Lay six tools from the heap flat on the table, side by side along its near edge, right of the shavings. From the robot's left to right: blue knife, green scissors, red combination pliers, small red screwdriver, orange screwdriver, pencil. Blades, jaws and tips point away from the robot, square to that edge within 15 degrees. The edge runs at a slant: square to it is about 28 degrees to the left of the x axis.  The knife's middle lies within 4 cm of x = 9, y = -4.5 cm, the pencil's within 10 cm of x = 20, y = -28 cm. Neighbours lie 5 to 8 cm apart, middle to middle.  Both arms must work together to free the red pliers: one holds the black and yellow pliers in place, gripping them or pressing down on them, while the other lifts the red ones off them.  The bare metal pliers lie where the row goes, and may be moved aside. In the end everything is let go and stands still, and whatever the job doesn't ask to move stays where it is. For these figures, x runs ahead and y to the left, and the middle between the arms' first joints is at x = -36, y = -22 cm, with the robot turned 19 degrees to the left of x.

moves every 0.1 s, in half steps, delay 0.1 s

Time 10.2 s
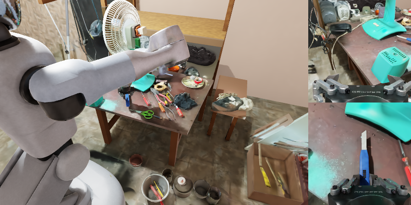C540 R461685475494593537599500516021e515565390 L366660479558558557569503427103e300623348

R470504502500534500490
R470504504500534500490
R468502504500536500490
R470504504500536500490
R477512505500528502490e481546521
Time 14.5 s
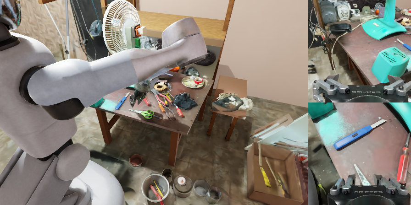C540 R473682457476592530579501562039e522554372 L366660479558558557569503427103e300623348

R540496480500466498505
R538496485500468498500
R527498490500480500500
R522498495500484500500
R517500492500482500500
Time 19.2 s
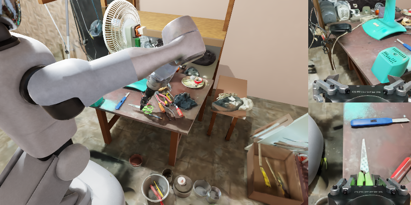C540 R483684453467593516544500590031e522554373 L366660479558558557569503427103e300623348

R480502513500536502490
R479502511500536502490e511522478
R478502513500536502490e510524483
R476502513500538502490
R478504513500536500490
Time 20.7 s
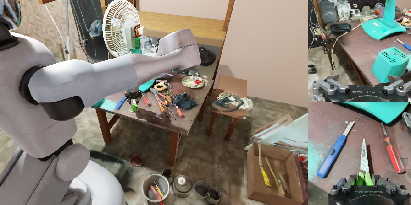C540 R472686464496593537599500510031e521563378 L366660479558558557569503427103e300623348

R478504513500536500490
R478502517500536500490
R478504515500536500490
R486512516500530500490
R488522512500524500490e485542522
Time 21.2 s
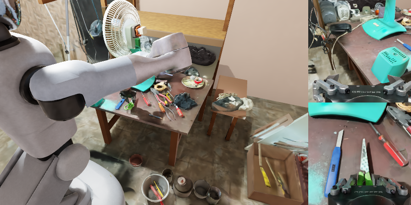C540 R468687467509593536597500477032e517569387 L366660479558558557569503427103e300623348

R497524506500514500490e493538511
R494524501
R501514504
R498508502
R498504502500500500514
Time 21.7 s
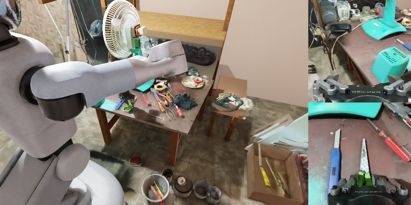C540 R467691469512593535594500467032e515576390 L366660479558558557569503427103e300623348

R500504502500500500513
R500502502500500500511
hold
hold
hold
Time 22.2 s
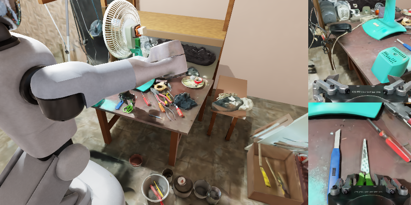C540 R466692469512593535594500467043e515576390 L366660479558558557569503427103e300623348

hold
R497470494
R497440490
R500450498
R500480500e505500491
R501500496e503508495
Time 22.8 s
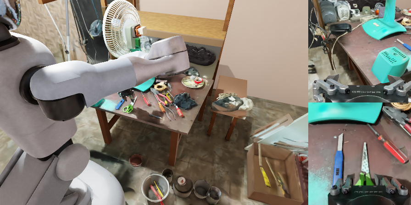C540 R466685468512593535594500467043e516572388 L366660479558558557569503427103e300623348

hold
hold
hold
R523498495502492500500
R543496488502484500500
R566496481500480498494
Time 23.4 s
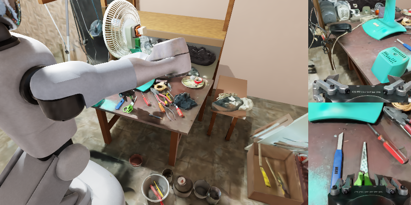C540 R468685467510593536596501471043e518572385 L366660479558558557569503427103e300623348

R568496481500476498494
R574496480500476500495
R572496480498476500494e525486432
R576496481500476498495
R574496482500476500500
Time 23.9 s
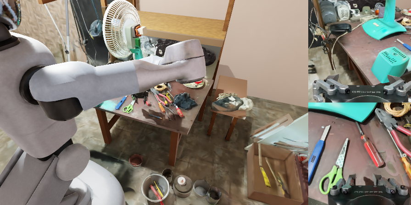C540 R485684462502593537600500494035e525567369 L366660479558558557569503427103e300623348

R576496479500476500494
R580496483500476498495e503460465
R578496481500478498500e499454478
R580494483502476498494
R580494483500476500494
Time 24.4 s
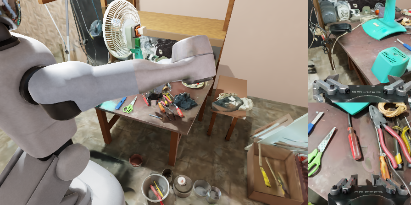C540 R502683457492593537598500519028e527560359 L366660479558558557569503427103e300623348

R582496481500478500500
R579494487502480498494e496472499
R571496486500482498495e495474505
R557496490500482498500
R548496493502486498500
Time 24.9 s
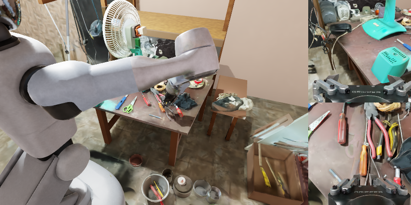C540 R518683453485593534592501539020e527555356 L366660479558558557569503427103e300623348

R538498495500490498500
R530496498500492500500
R524496499502494500500
R520498497502494498500
R516498498
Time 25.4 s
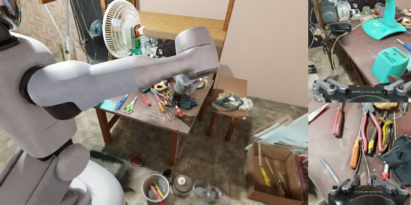C540 R526682451482593533588500547019e526555356 L366660479558558557569503427103e300623348

R516496498500496500500
R514498498500494500500
R516498500
R510498501500496500500
R506500501
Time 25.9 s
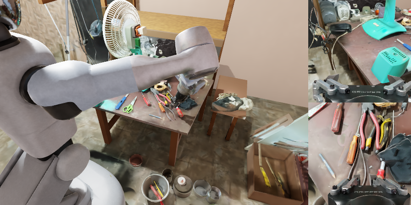C540 R529682450481593533587500550019e526555357 L366660479558558557569503427103e300623348

hold
hold
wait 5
R498514502
R495530505500502500500
R493544509
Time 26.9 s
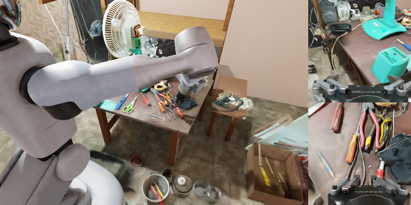C540 R529684450481593532586500551019e526556358 L366660479558558557569503427103e300623348

R492548513500504500500
R495536511
R497520506e503520504
R501504508502500500481e503512495
R503500504502502500481
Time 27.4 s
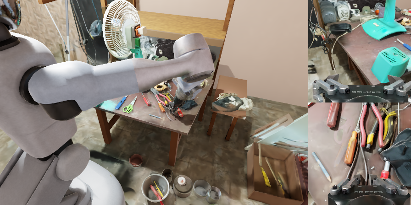C540 R527692452481593532587500550016e526561362 L366660479558558557569503427103e300623348

R504500499500502500489
hold
hold
hold
R499498492
R496498484
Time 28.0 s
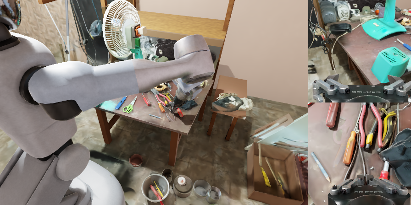C540 R528692452481593532587500550006e526562362 L366660479558558557569503427103e300623348

R490498471
R487498463
R484498460
R484498460
R485494462
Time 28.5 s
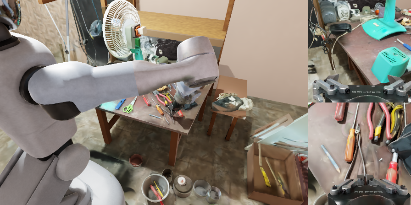C540 R525692444481593532587500549006e528560354 L366660479558558557569503427103e300623348

R485490466e504500453
R489462479e503492449
R493434493
R497424506
R499434508
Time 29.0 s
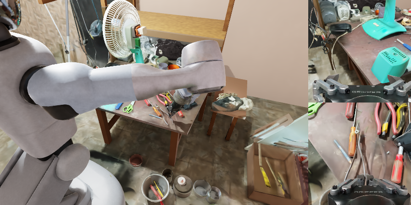C540 R523687437481593531587501549006e528558344 L366660479558558557569503427103e300623348

R499464504
R498486502
hold
hold
hold
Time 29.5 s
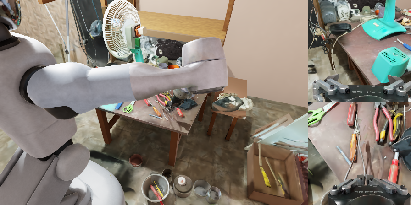C540 R523679438481593532587500549006e528555341 L366660479558558557569503427103e300623348

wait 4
R508498497500508500496
R515496494500516500496
R523492493502528500496
R529488494502536500496
R529490492502540500496
R529492492502540500496
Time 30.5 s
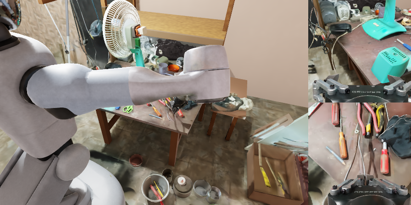C540 R528677436488593535595500532006e527556334 L366660479558558557569503427103e300623348

R529496490500538502496e498496482
R529500488500538502496e497492490
R535500487500538498496
R531500488500538500496
R531500488500538500496
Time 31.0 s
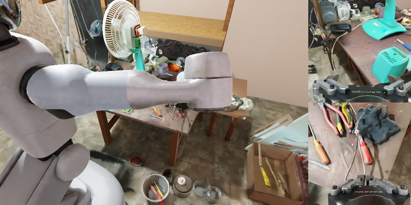C540 R538676433503593537600500492006e527557329 L366660479558558557569503427103e300623348

R531500488500538500496
R529502488500538500496e499488506
R531502490502540500496e500484512
R525518494500528498496
R518536498500518500496
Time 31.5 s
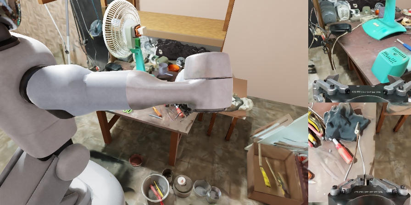C540 R546677429516592535591500458006e527557328 L366660479558558557569503427103e300623348

R509560495498510500496
R506568497
R500548498
R502530498
R505522503
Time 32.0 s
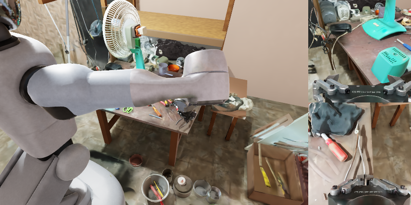C540 R547689428518593533588500453006e528559335 L366660479558558557569503427103e300623348

R500518502
R500510502
R501504504502500500514
R501502504502500500513
R500500502500500500510
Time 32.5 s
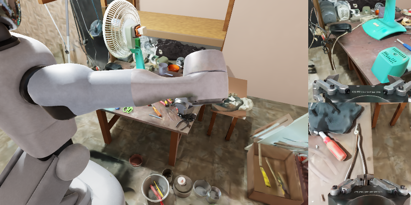C540 R547692429518593533588500452011e528560337 L366660479558558557569503427103e300623348

hold
hold
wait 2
R497466494
R494428489
R498442498
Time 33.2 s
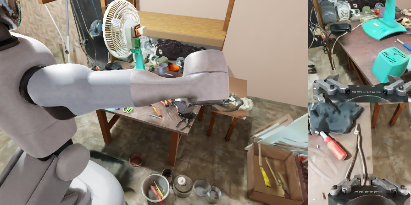C540 R547690428518593532588500453017e528560336 L366660479558558557569503427103e300623348

R494480503
R496500499
hold
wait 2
R494500501498492500500
R486500504496484501500
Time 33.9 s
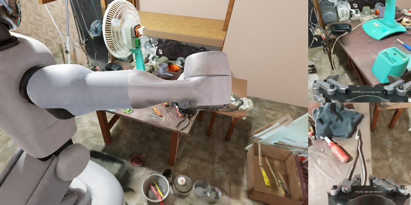C540 R546683428517593533588500453017e527558331 L366660479558558557569503427103e300623348

R477498509494474501500
R472498514494466503500
R470498514492464503500
R472498514492464501500e495462551
R470496516492462499500e492454562
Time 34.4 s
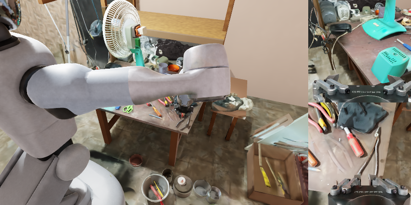C540 R539683430506595531598501478017e527555336 L366660479558558557569503427103e300623348

R474496514492462499500
R472498514492464499500
R471498512490464497500e485464565
R468498515492462497500e480458573
R472496516492462497500
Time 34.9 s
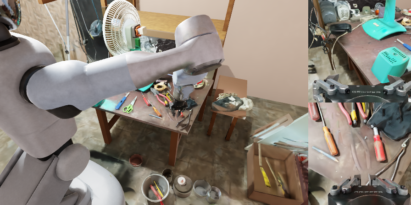C540 R530683434497597524599500513017e525546351 L366660479558558557569503427103e300623348

R471500512492464497500
R470498516492462497500
R467500513492462497500e473474566
R468500515493462495500e471474565
R469500512493462493500
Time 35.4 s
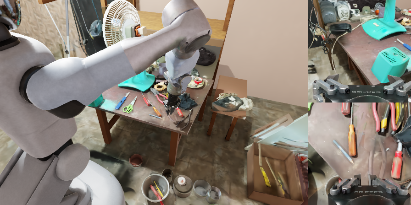C540 R521682437493599515589500545017e519540366 L366660479558558557569503427103e300623348

R467498513491462495500
R465498513491462495500
R466500515493462495500
R463502513493462495505
R467502511495466495505
